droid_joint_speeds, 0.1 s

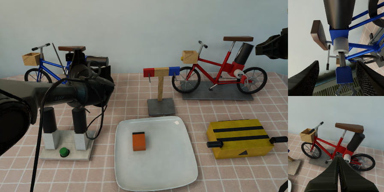R joints -9 88 -71 39 30 -48, 454 -296 268, 80 19 -57, 24 -97 1, 0. L joints -25 118 -74 98 61 -25, 514 262 178, 79 59 -17, -30 12 -95, 61. Camera 15 16 541, 70 1 -72, 0 -100 -2

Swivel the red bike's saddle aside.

[0.08, 0.34, -0.30, -0.53, -0.34, 0.78, 1.00, 0.00, 0.01, -0.01, 0.00, 0.01, 0.00, 0.38]
